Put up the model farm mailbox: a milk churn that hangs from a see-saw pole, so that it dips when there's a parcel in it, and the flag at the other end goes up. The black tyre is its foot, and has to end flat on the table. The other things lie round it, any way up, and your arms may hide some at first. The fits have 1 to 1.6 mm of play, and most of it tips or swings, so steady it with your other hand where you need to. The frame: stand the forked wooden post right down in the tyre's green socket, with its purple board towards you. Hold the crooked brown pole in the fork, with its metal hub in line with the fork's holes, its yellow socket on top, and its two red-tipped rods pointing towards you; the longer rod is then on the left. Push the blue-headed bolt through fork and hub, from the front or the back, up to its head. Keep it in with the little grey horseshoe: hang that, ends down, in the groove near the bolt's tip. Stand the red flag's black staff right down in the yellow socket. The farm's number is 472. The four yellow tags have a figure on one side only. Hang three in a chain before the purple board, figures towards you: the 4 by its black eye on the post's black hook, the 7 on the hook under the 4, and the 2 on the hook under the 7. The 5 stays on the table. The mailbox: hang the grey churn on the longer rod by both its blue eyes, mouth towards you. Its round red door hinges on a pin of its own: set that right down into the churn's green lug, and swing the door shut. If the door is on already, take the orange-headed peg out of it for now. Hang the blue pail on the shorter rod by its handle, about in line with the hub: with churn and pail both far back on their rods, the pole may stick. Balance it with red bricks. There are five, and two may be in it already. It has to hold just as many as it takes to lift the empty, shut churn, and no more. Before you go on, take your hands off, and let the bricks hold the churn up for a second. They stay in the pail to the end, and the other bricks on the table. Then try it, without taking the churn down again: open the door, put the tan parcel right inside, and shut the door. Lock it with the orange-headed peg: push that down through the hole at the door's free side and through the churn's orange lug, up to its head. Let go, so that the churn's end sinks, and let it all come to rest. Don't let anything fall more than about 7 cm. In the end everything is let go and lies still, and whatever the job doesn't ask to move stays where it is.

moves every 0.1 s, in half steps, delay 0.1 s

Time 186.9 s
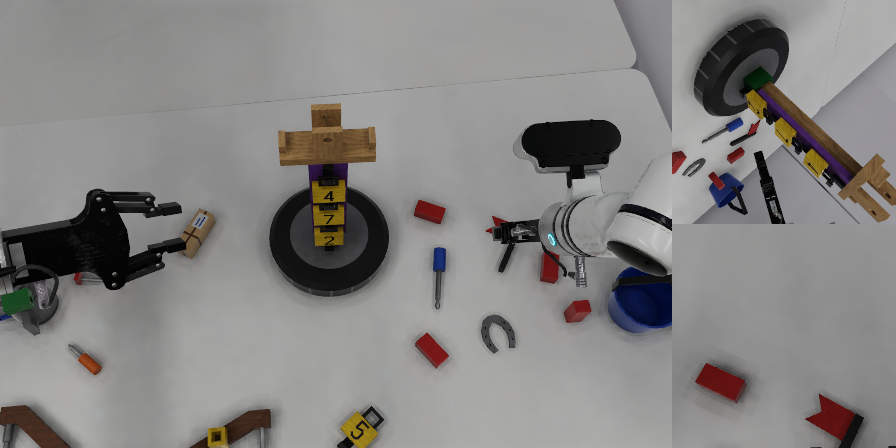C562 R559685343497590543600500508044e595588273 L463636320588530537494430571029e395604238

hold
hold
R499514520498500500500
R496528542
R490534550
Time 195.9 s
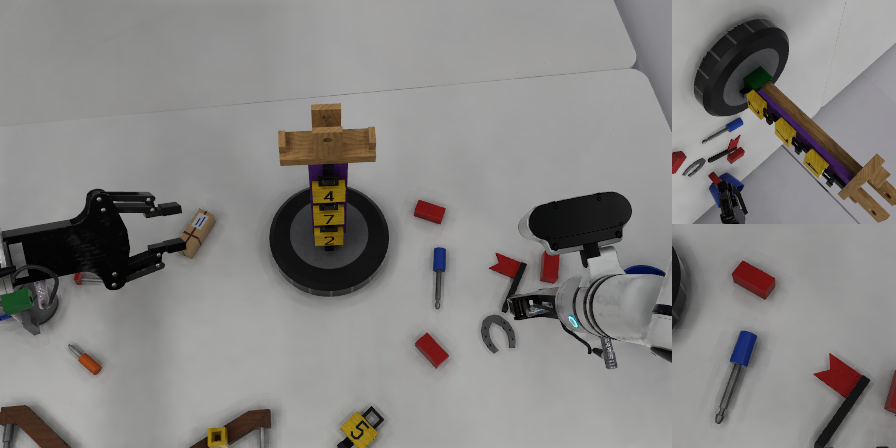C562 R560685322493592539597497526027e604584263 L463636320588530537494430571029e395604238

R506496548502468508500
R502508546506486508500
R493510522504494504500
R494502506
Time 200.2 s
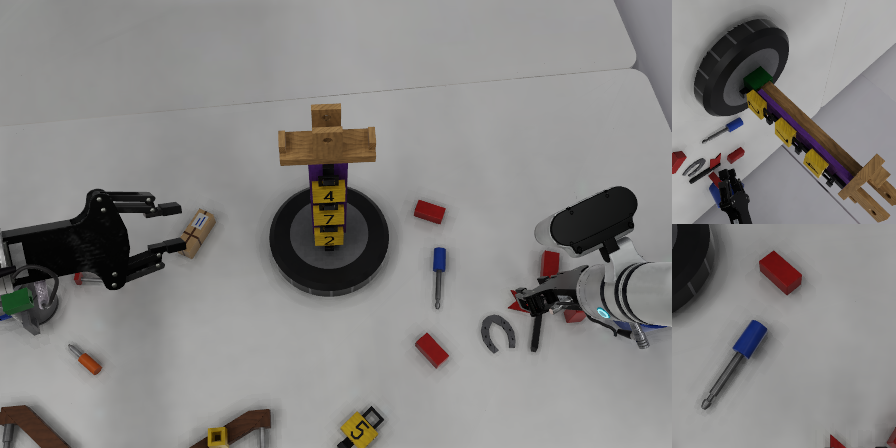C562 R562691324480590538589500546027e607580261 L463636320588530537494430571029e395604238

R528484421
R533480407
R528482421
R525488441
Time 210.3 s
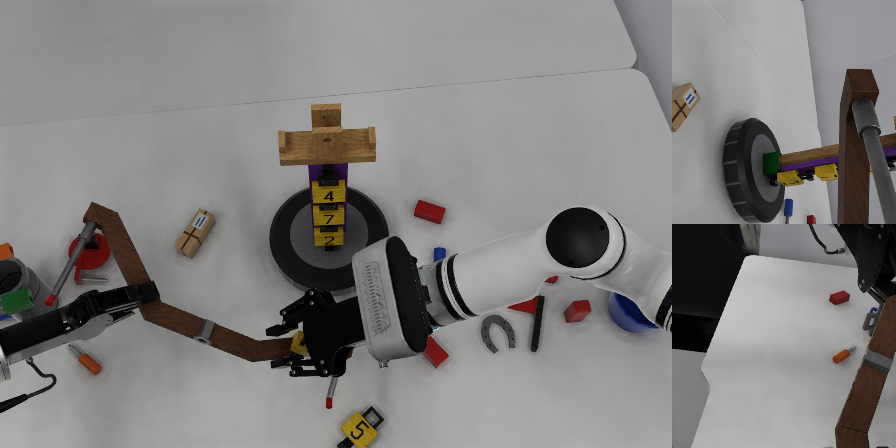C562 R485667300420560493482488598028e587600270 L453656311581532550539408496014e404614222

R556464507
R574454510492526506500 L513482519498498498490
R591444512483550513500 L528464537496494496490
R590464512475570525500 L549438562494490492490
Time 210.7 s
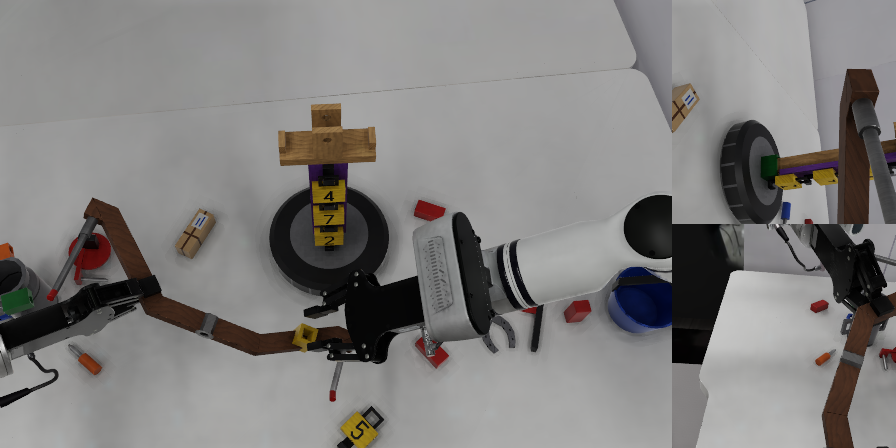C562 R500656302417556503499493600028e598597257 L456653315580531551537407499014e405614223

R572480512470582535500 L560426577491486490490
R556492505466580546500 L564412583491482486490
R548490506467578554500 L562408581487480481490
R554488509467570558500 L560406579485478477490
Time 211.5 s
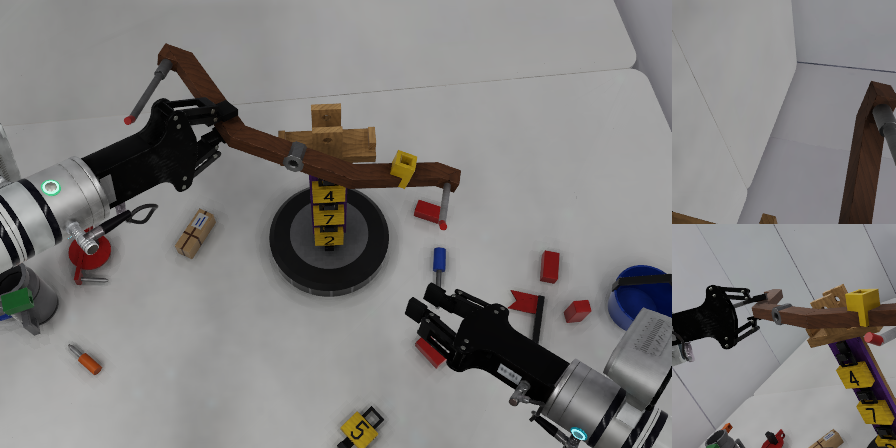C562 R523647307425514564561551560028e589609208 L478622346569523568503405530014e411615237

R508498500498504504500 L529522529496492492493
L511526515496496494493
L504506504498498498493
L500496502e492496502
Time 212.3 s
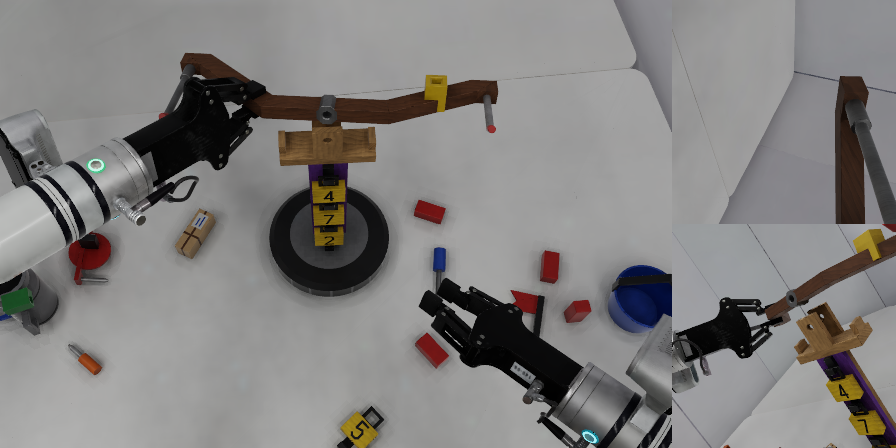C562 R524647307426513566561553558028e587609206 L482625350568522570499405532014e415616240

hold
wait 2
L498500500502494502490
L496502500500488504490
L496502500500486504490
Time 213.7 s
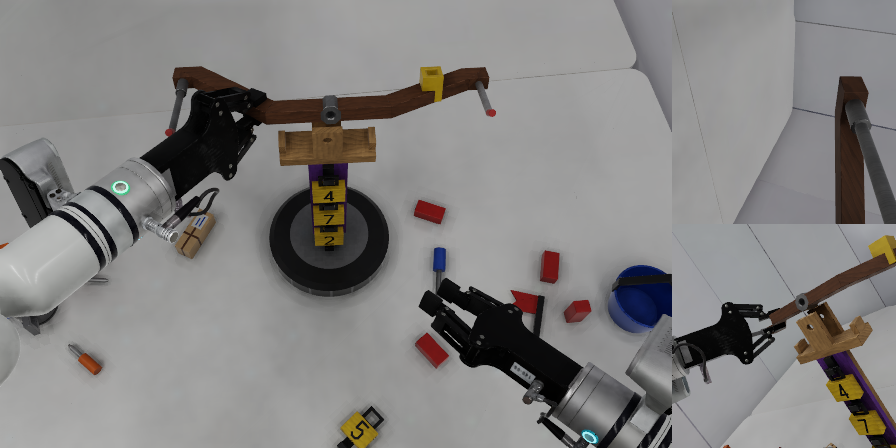C562 R524647307426514566561553558028e587609206 L482629349556525579498405531014e416618235

L493504512
L500502508508500502490
L500500502516502503490
L498500500516500499490e466484500
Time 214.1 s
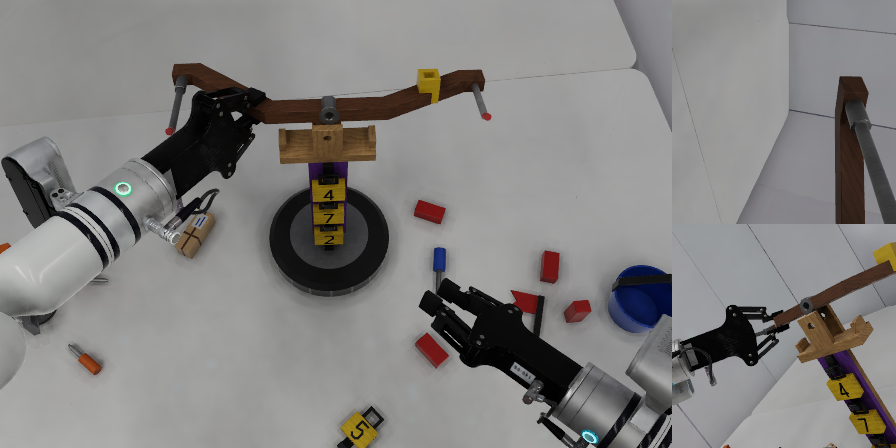C562 R524647307426514566561553558028e587609206 L482629350557520580500403525014e412616236

L490502504514498499490
L490500506512498501490
L490496508510498500490
L492498504510498502490
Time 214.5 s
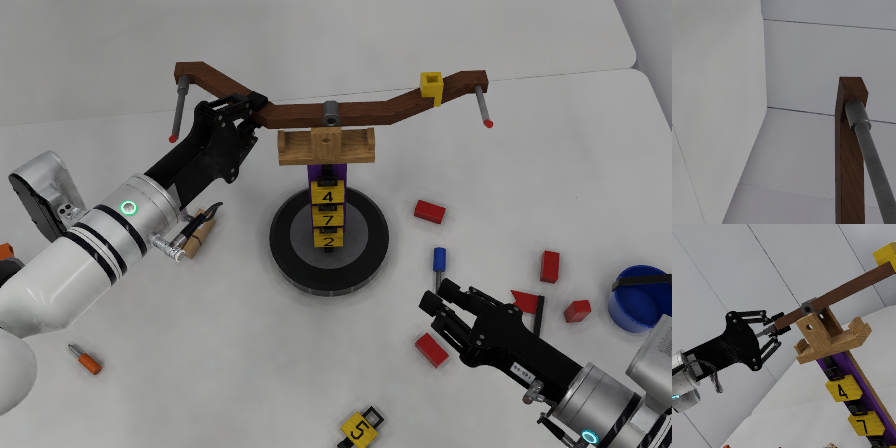C562 R524647307426514566561553558028e587609206 L482629350557513581498401517014e406612238

L492496504510498502490e481480517
L494498504510498500490
L496498504512500501490
L496496504514500503490
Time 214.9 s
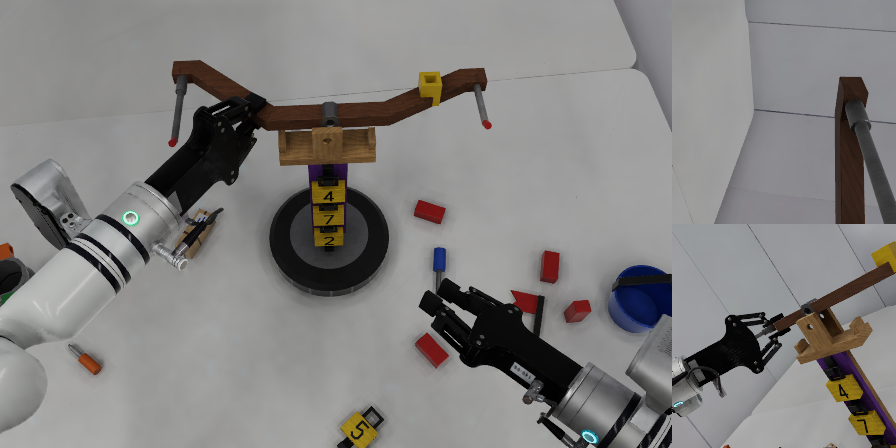C562 R524647307426514566561553558028e587609206 L482630350556508582498401511014e402608242

L496494506516500503490e503496512
L498496504514500501490
L500500500512500503490
L502508500508500502490
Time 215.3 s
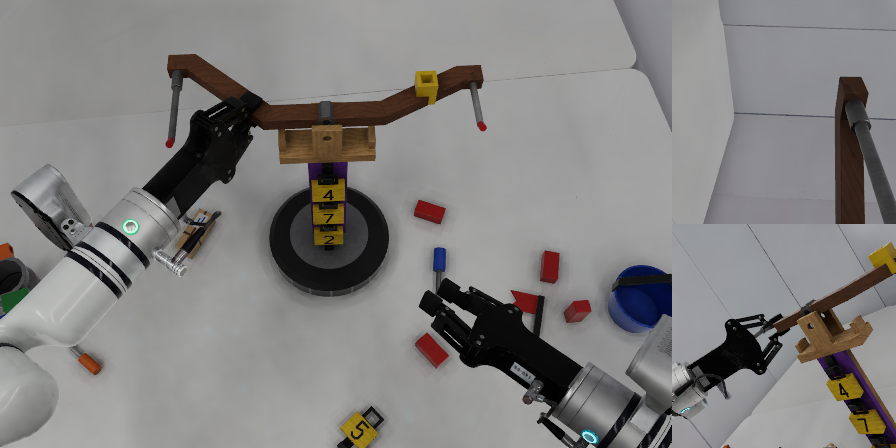C562 R524647307426514566561553558028e587609206 L481629350556501583500400502014e402607244

L500516498
L500518498
L500516498
L502510500
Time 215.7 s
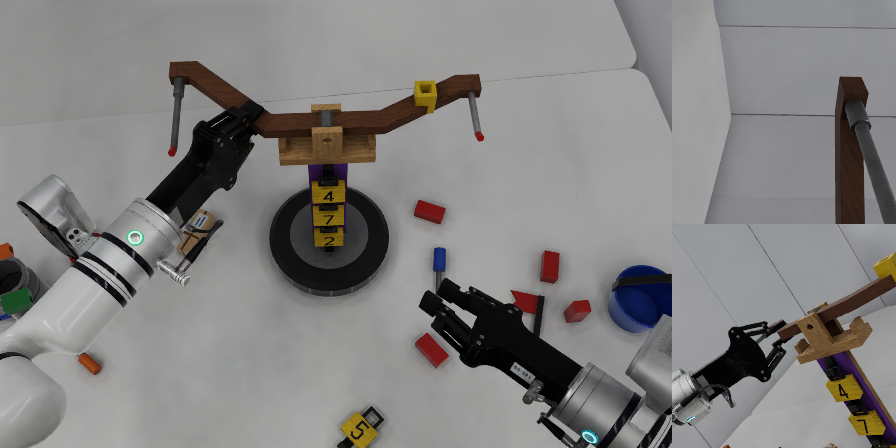C562 R524647307426514566561553558028e587609206 L481632350556500583500400500014e403607245

hold
hold
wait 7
R506520510511486487505
R509540520519472471505
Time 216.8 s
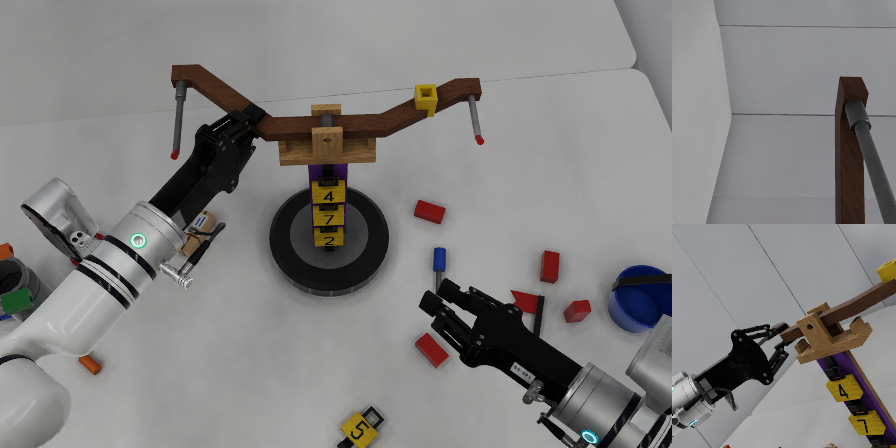C562 R524649307424514563561550562029e589609211 L481633350556500583500400500014e404607245

R511548531532458454500
R507548530543446444500
R511542531549442440500
R511534527553442441500
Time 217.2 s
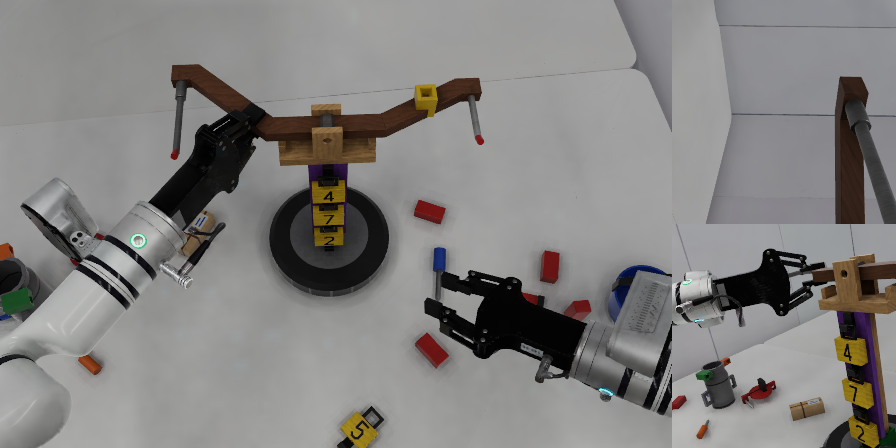C562 R527658312415528545550513586032e595609227 L481633350556500583500400500014e404607245

R511528525551446438500
R511524525551448436500
R513518525549448434500
R515516525547450430500
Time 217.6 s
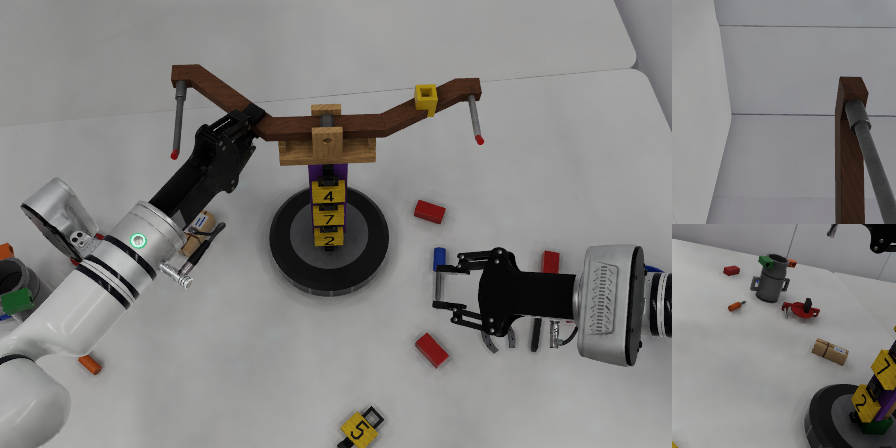C562 R529665316420554526508465594032e600603244 L481633350556500583500400500014e404607245

R513512529546450426500
R513512531544450426500
R510506539542448426500
R510506543538446426500
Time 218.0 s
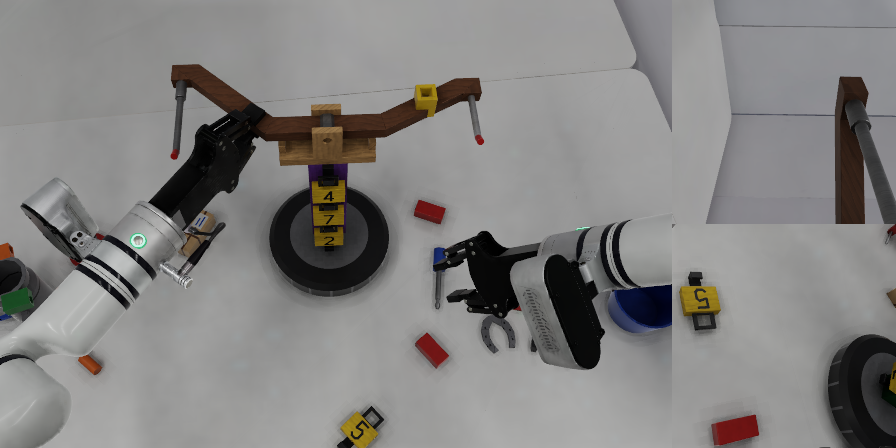C562 R533670321453585523447452570032e601592260 L481633350556500583500400500014e404607245

R506506550538444424500
R501510554536444426500
R493518556533444434500
R491528556531448439500
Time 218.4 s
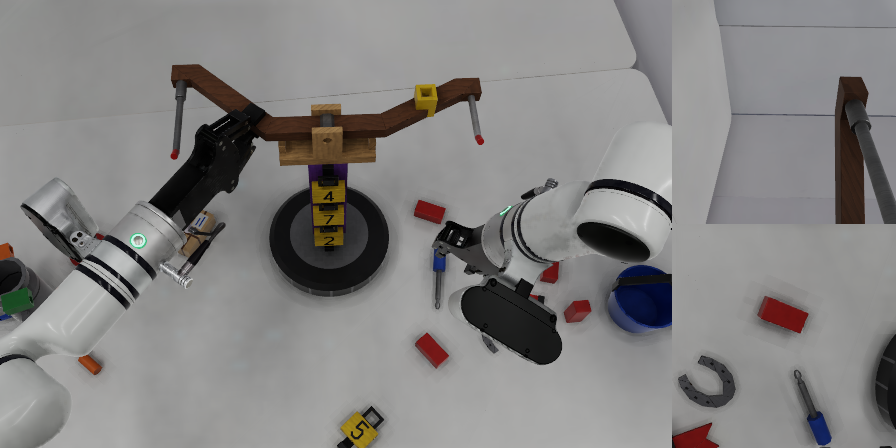C562 R535673329487594533410475536032e592587276 L481633350556500583500400500014e404607245

R496534544524462455500
R490534536517472471500
R495520520509486486500
R492506506
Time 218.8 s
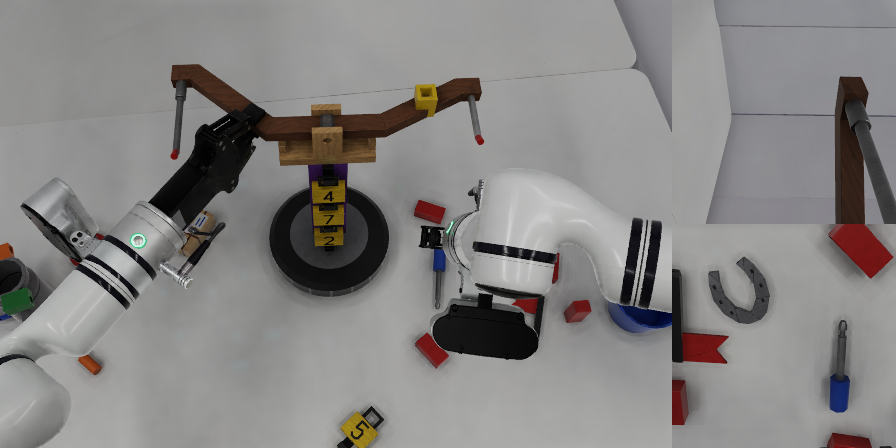C562 R535680338504589546400500510032e580589283 L481633350556500583500400500014e404607245

R496498502
hold
hold
R498532502
R498566502500502502500
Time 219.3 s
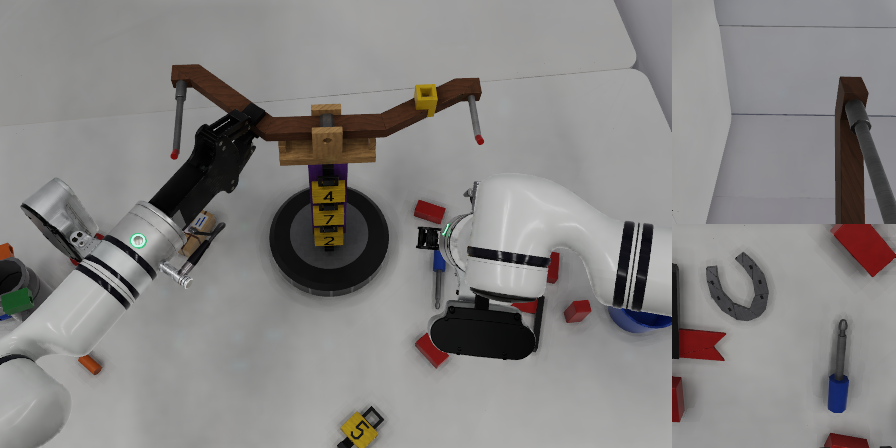C562 R535682339504588547400499509032e578591283 L481633350556500583500400500014e404607245

R500580502
R500574508
R499554514
R499542512
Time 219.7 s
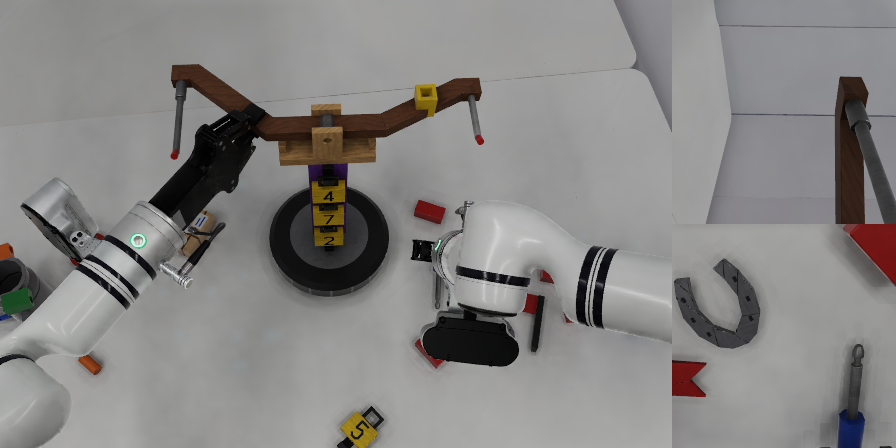C562 R535695340504589546401499510032e574596281 L481633350556500583500400500014e404607245

R500520508
R498506500
R496500500500500500476
R498500500500500500476
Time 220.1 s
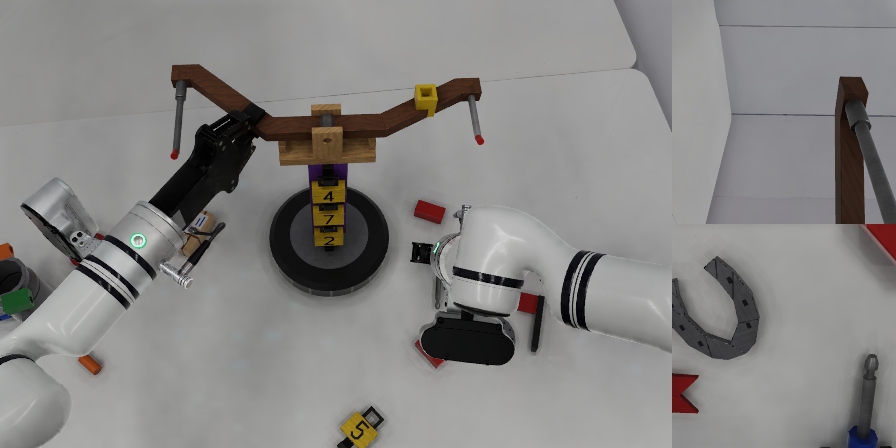C562 R535698342504589546401499511028e572598281 L481633350556500583500400500014e404607245

R498500500500500500485
R500500500500500500493
R502500500500500500493
R502500500500500500493
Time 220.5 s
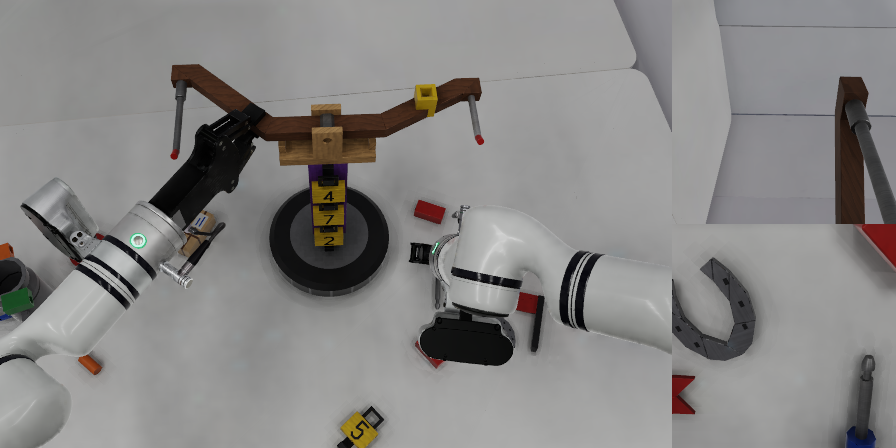C562 R535699342504589546401499510015e572598281 L481633350556500583500400500014e404607245

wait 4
R500478500
R500456500
R498424498502500504490
R498406492504500508490
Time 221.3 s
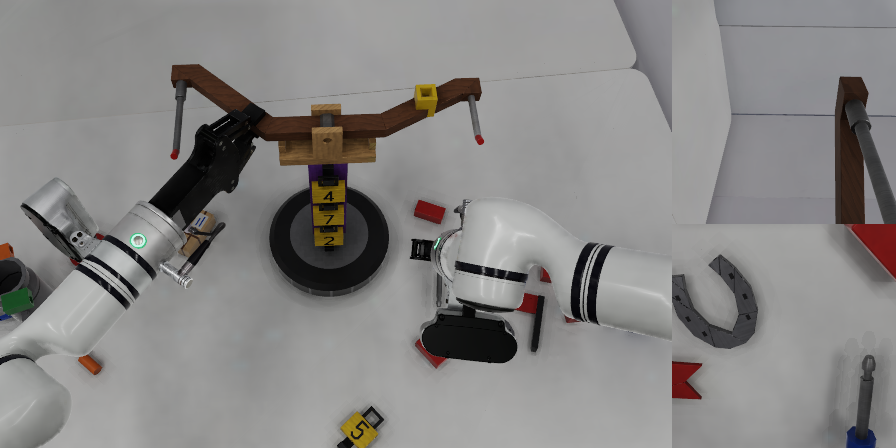C562 R534691340502589546401497510015e577593282 L481633350556500583500400500014e404607245

R499384484505498512490
R501372476503498514490
R501366474503500514490
R499366478505500514490
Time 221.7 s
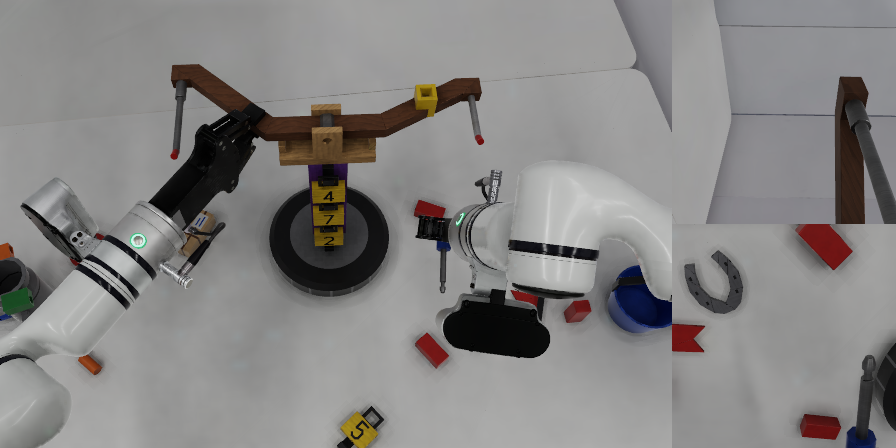C562 R533666335492588548401486510015e588579282 L481633350556500583500400500014e404607245

R488364491505498516490
R486364503505498518490
R476370531507498522490
R470376549507498524490
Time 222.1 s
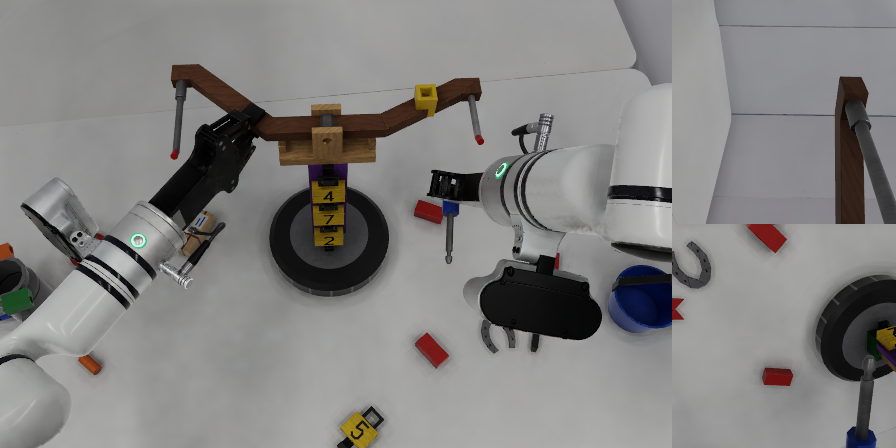C562 R528639335479584550404472507015e595564280 L481633350556500583500400500014e404607245

R470394579505498528490
R467412599503496530490
R474446619501500530490
R470472627500498532490
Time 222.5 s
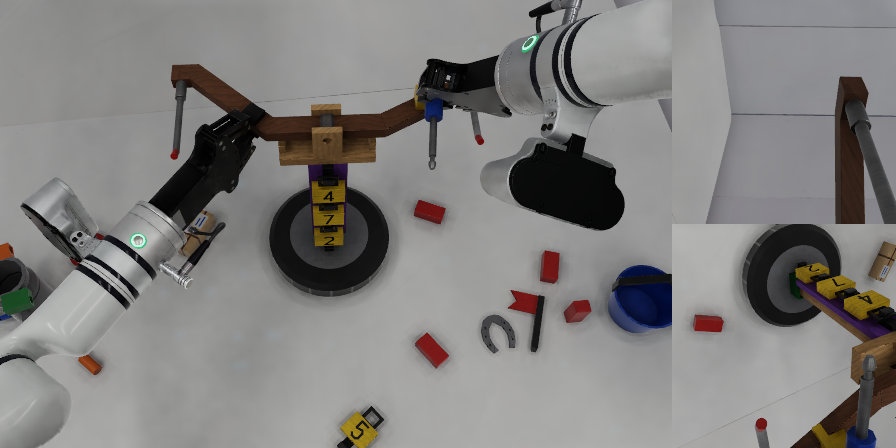C562 R523622352464578551410456503015e596559280 L481633350556500583500400500014e404607245

R455510606499498530490
R438530585497500528490
R422542538491492512490
R418540508488488495490
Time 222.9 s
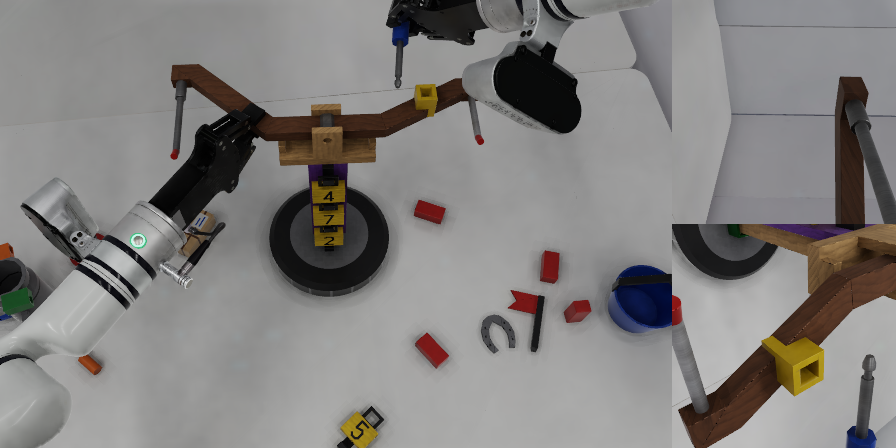C562 R515624372450571550419442501015e586568287 L481633350556500583500400500014e404607245

R414536494487484487490
R418534494487482487490
R436526493488486491490
R450520492492492494490
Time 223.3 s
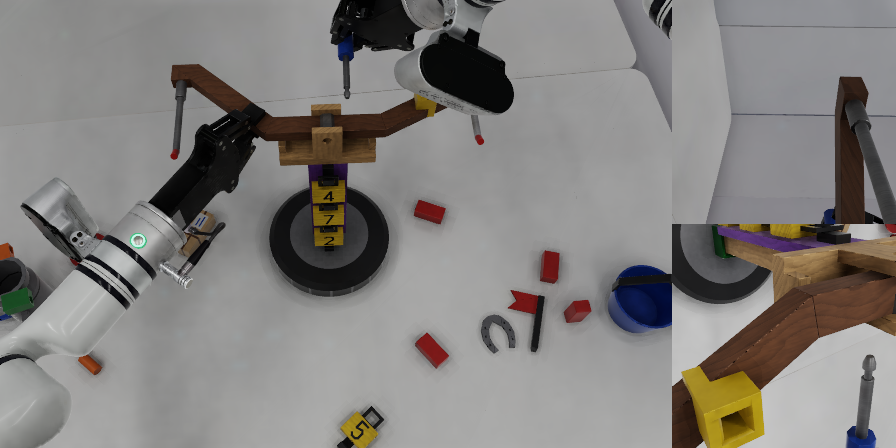C562 R500632373452579538414449497015e566568294 L481633350556500583500400500014e404607245

R474510495496496498490
R488504493
hold
hold
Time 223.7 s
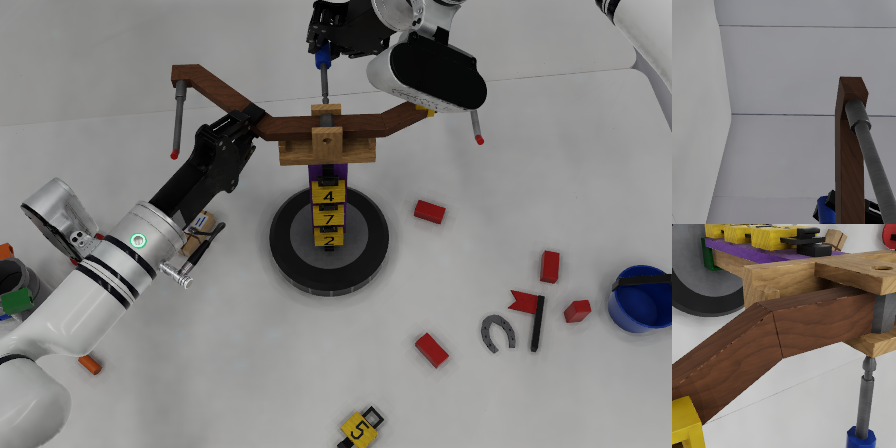C562 R496633372452580536414450496015e561568295 L481633350556500583500400500014e404607245

hold
R500498498504502498490 L500498500
R500496496508502496490 L498496500
R502494498512502495490
R504494498512504495490
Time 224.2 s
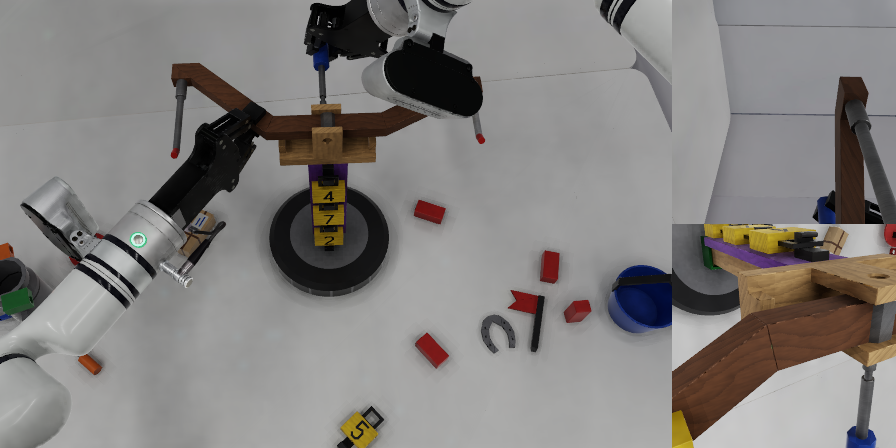C562 R496633372453579539413451496015e563568295 L481633350556500583500400500014e404607245

R502496498508502498490
hold
hold
hold
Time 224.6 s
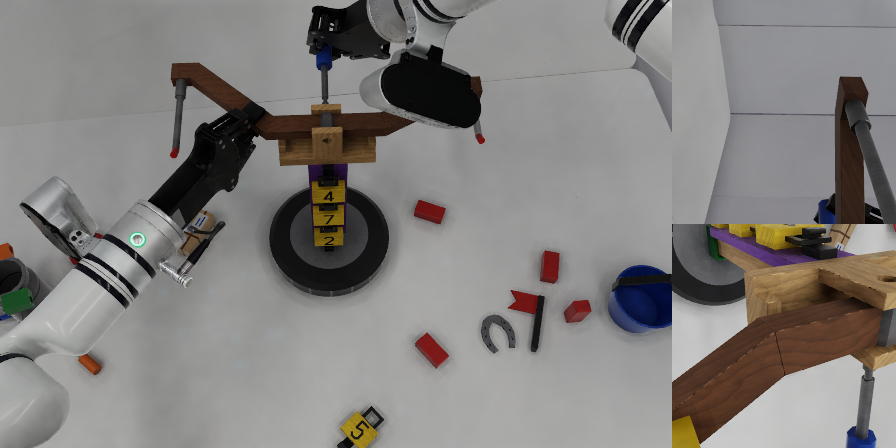C562 R497632371455578543412452495015e567568294 L481633350556500583500400500014e404607245

hold
hold
hold
hold
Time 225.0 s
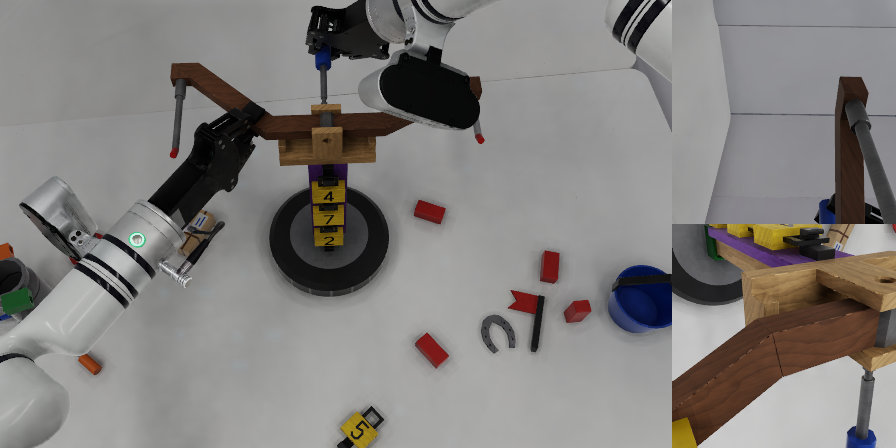C562 R497632371455578543412452495015e567568294 L481633350556500583500400500014e404607245

R500500492
R501500484
R503500482
R503502482
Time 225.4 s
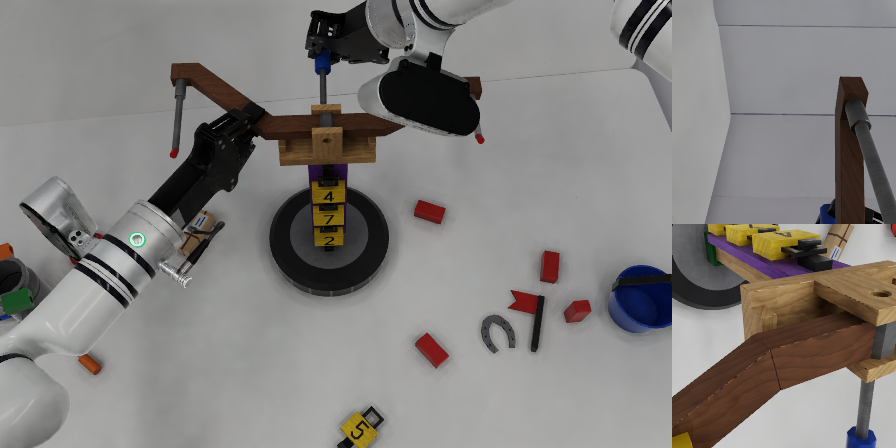C562 R497632369455578544412452495015e569568294 L481633350556500583500400500014e404607245

R501502482
R501502484
R499502488
R498502494
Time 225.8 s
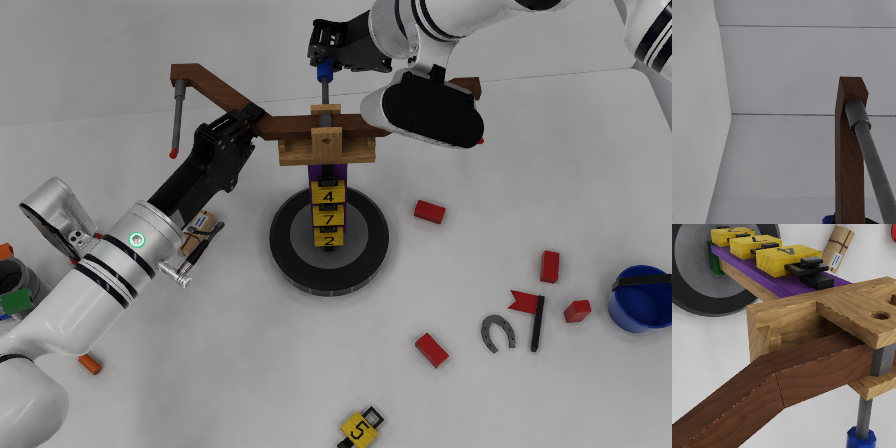C562 R497632367455578544412452495015e571568293 L481633350556500583500400500014e404607245

R498502498
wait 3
R498502494
R498502490498500500490
R501502488
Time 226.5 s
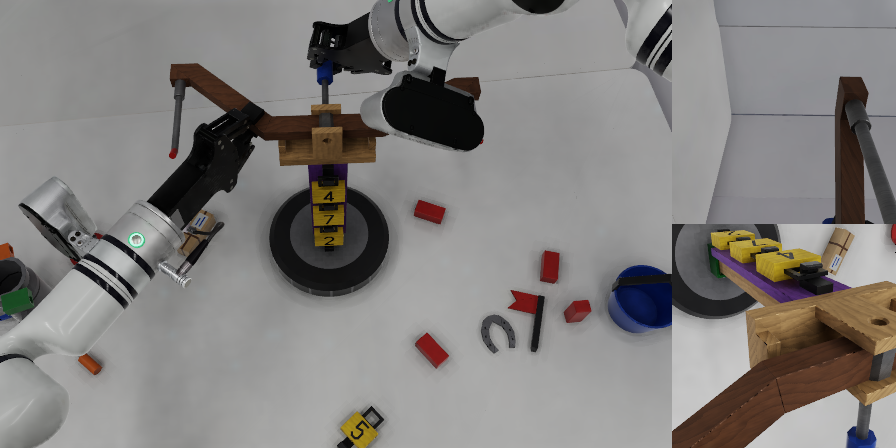C562 R497632366455578543412452495015e572568293 L481633350556500583500400500014e404607245

R500502490496500498490
R500502494
hold
hold
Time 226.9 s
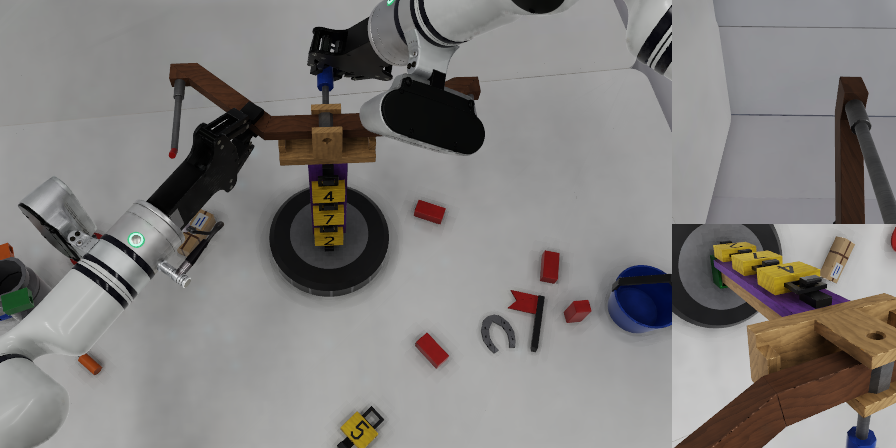C562 R497633365456579542412453496015e572567293 L481633350556500583500400500014e404607245

hold
R498502494496500500490
R498504490492500500490
R501502486
R499500486
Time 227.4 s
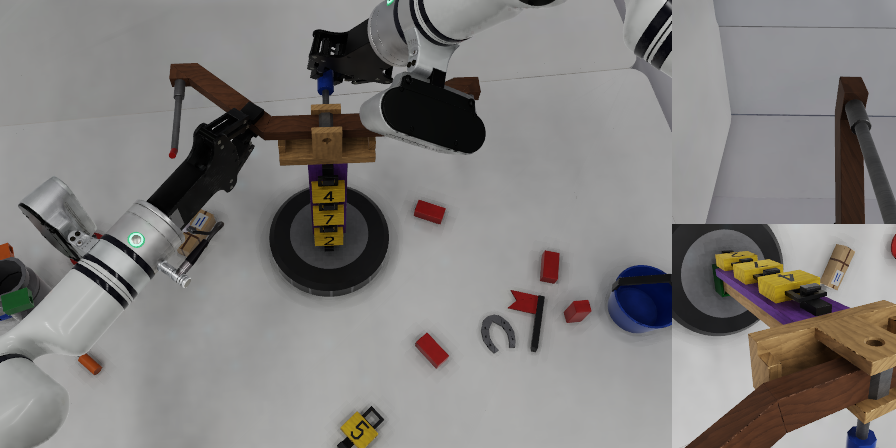C562 R497633363456581539412453498015e572567293 L481633350556500583500400500014e404607245

R499498486502498500490
R501498488504500502490
R501498488
R501500486
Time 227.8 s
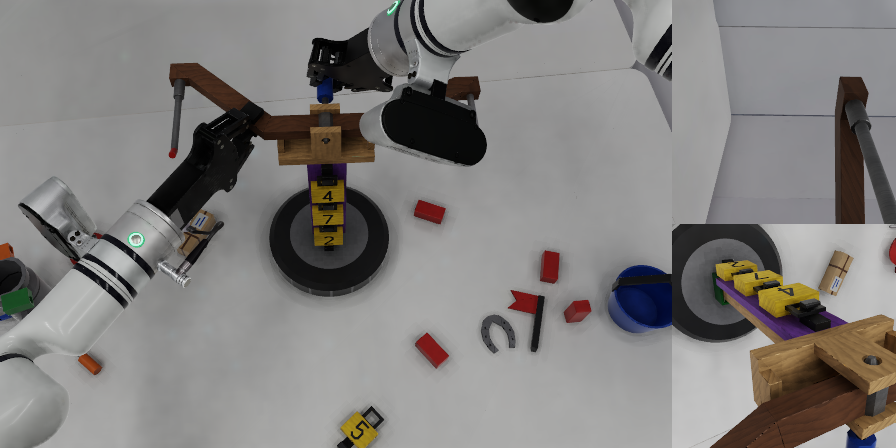C562 R497633361456580541412453497016e574567292 L481633350556500583500400500014e404607245

R498500490
hold
hold
hold
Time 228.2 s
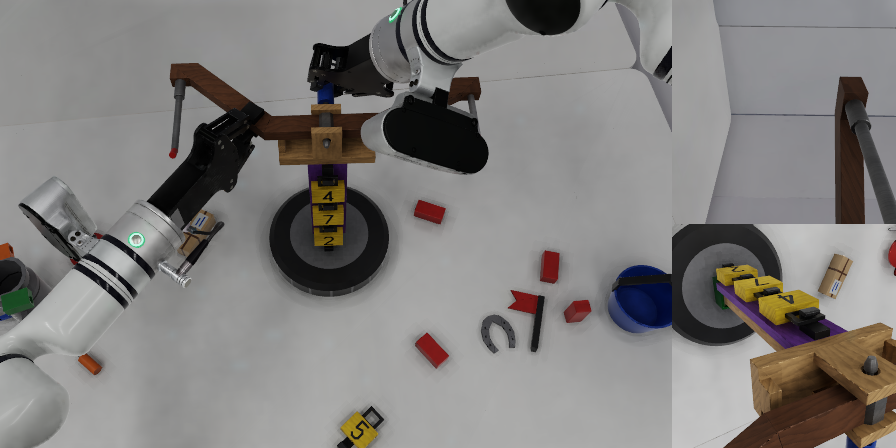C562 R497633359456580540412453497016e575567292 L481633350556500583500400500014e404607245

hold
R501500488498500500490
R501502478494500500490
R499502486
R500502496
hold
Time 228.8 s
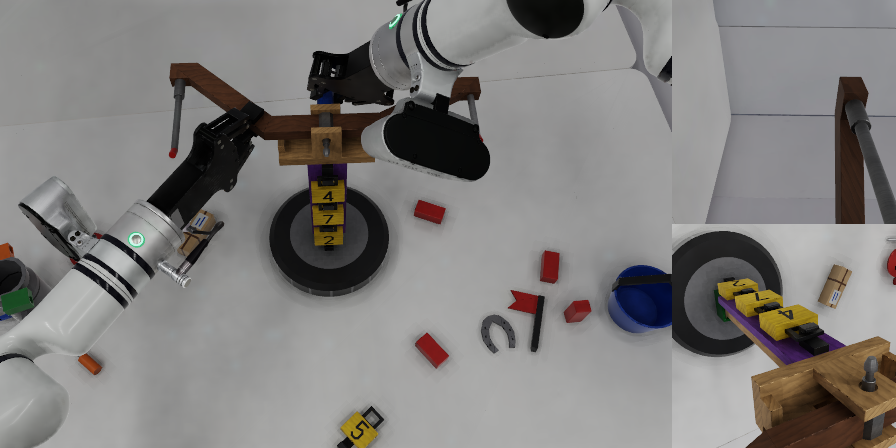C562 R497633357456581539412453498015e575567292 L481633350556500583500400500014e404607245

hold
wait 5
R500500500500500500514 L500500500500500500514
R500500500500500500509 L500500500500500500509
R500500500500500500506 L500500500498500500506
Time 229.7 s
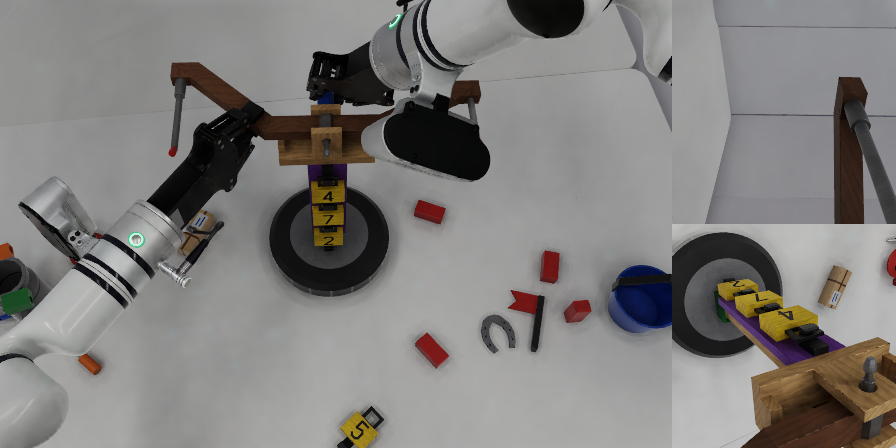C562 R497634357456581538412453498024e575567292 L481632350556500583500400500023e404607245

hold
hold
hold
R510482492 L485504481
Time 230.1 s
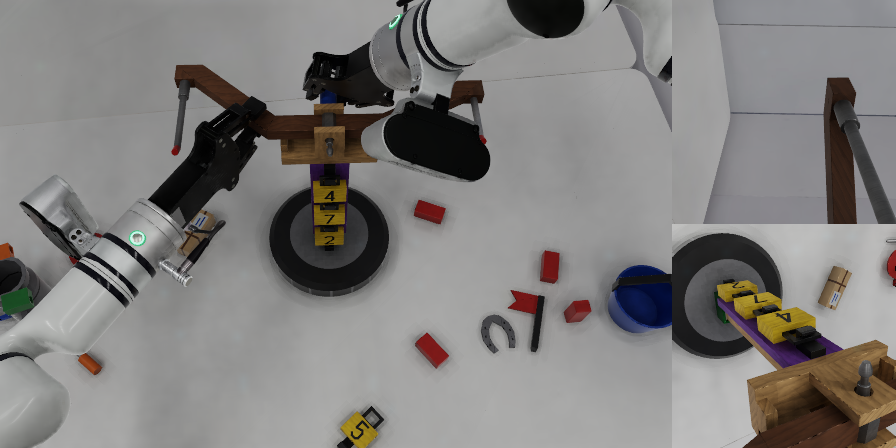C562 R497634357456581538412453498024e576566292 L481632350556500583500400500022e402607244

R519464485 L474502461
R529452483 L465502444502504502500
R533450480 L461502436504508506500
R544456466498498494534 L466502408513530523500
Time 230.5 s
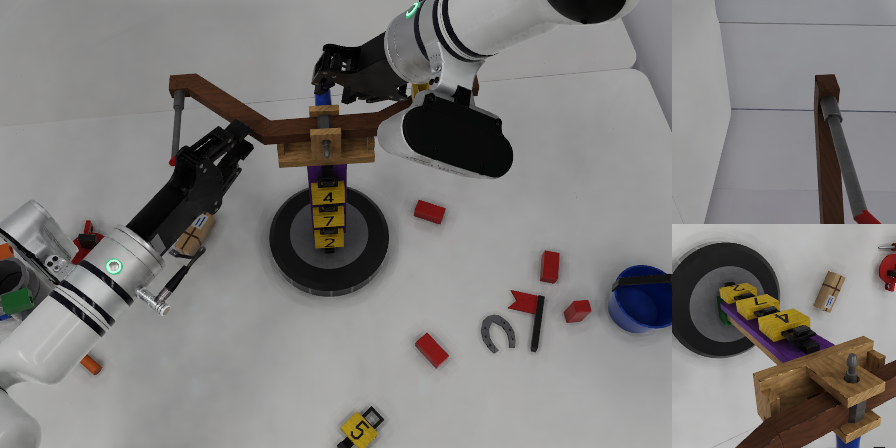C562 R501625352455581538412452498024e581562290 L476632340559500581501400499022e396602241

R554464455497496488534 L476500383522552535500
R569502437493492482523 L480498383528560543500
R580534424491488478505 L485496391528560541500e459418516
R586566424487488473500 L496500416519540529500e476456495
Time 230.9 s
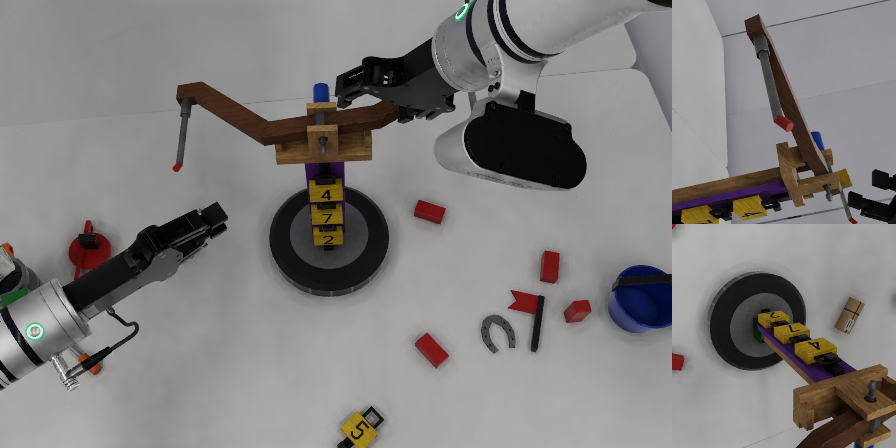C562 R513625339463587531407463494057e588558286 L473633315585507552521404479022e385588242

R583580436487488473500 L497508438511522517500
R583592450485486473500 L500506464504510506500
R584596462483486471500 L498502490
R578600468483486475500
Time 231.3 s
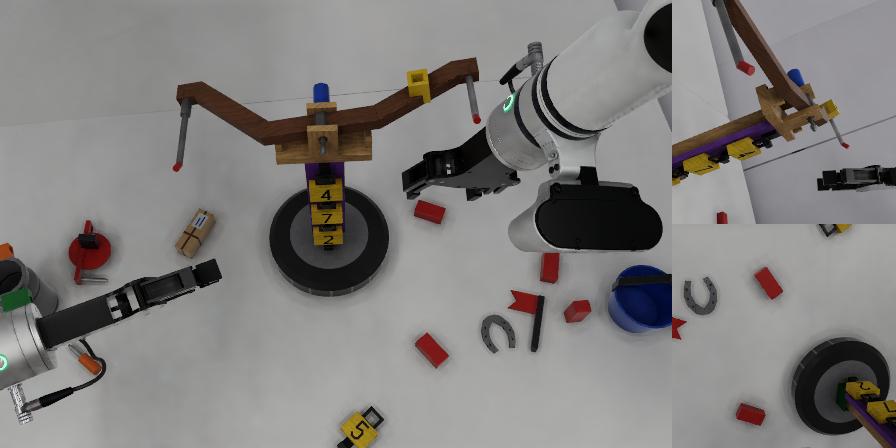C562 R531642328479596519403481487057e592561283 L473634307589512544526408472022e382583241

R572604469483486477500
R568608469483488479500 Le498508490
R560610469485488481500 Le498508490
R548606470487490483500 L500504498
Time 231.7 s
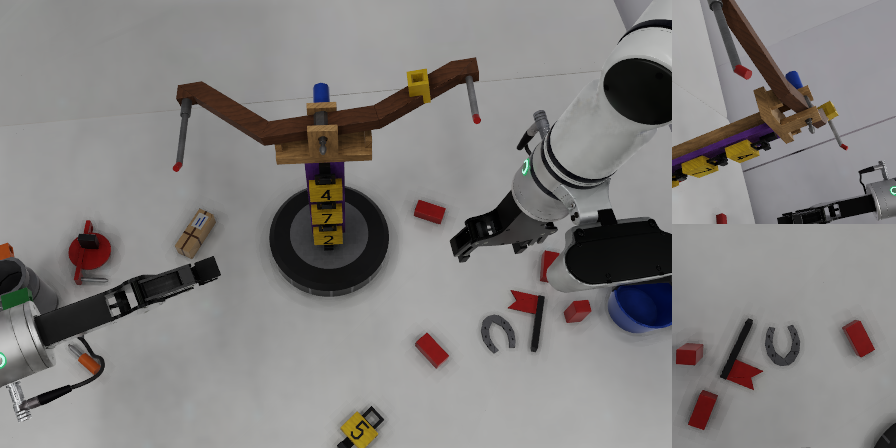C562 R545664322493600507403494478057e590569284 L473633307589512544526408472022e382583240

R535602474489492487500
R519578483492494494500
R513558489494496496500
R504528498
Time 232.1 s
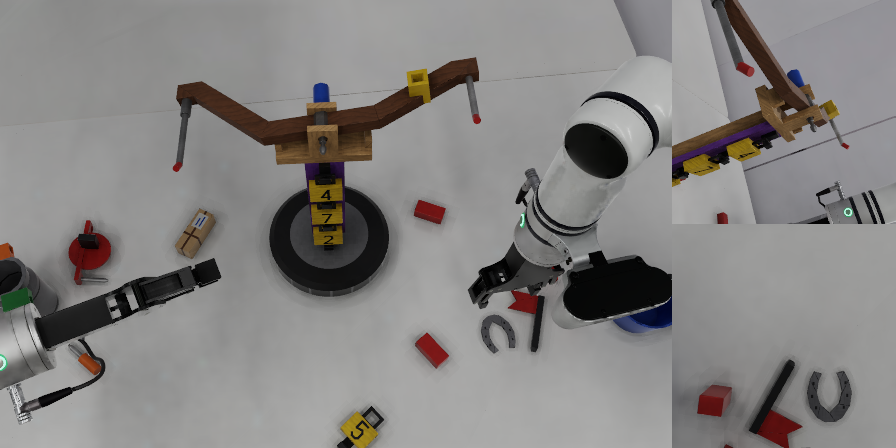C562 R551680319499600500404499474057e587577284 L473633307589512544526408472022e382583240

R500510500
hold
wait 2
R505530488
R507560474
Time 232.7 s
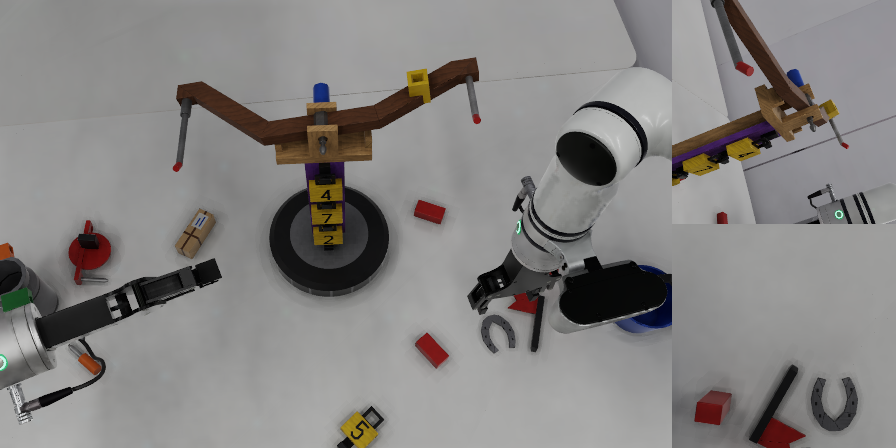C562 R551683319499600501404500473057e586581284 L473633307589512544526408472022e382584240

R510574466
R503572474
R501558486
R498546492
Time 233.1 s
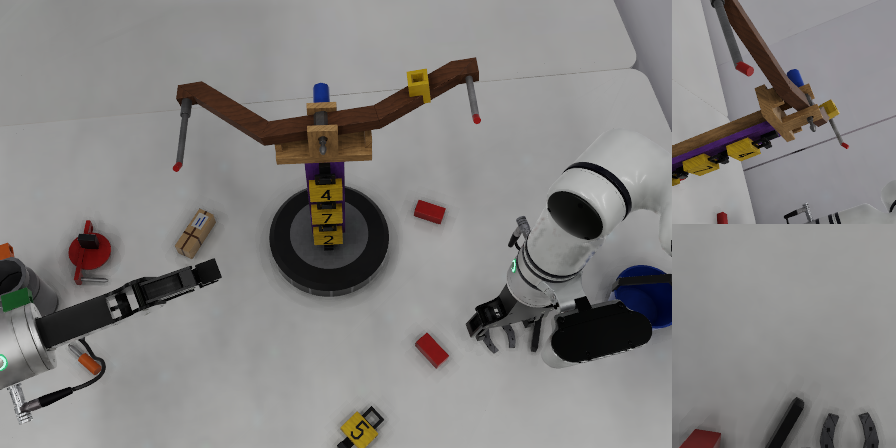C562 R552697313500600500404500473057e585587281 L473633307589512544526408472022e382584240

R500524500
R500508498
R500500498498500500477
R500500498498500500476
